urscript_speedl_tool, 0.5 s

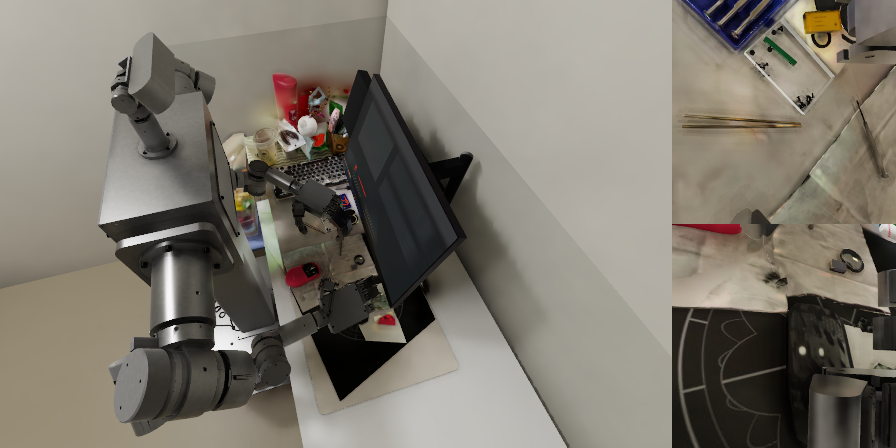R 23 900 392, -16 77 61, -97 -24 4, 71, tips -60 -52 145, -80 -135 144, -54 -150 141, -6 -90 64. L -50 912 615, -15 97 -21, 99 15 -4, 98, tips -59 60 142, -82 170 130, -59 195 128, -11 105 32. Camera 973, 0 82 57, 100 0 0

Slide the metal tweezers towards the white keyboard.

speedl(in_tool([-0.009, 0.011, 0.005, 0.01, 0.08, -0.10]), a=5) # right
rq_move(107) # right
set_thumb([0.000, 0.000, 0.000]) # right
set_index([0.000, 0.000, 0.000]) # right
set_middle([-0.001, -0.002, 0.001]) # right
set_ring([0.000, 0.000, 0.000]) # right
speedl(in_tool([0.007, -0.034, 0.012, -0.01, -0.01, -0.12]), a=5) # left
rq_move(59) # left
set_thumb([0.000, 0.000, 0.000]) # left
set_index([0.000, 0.000, 0.000]) # left
set_middle([0.000, 0.000, 0.000]) # left
set_ring([0.000, 0.000, 0.000]) # left
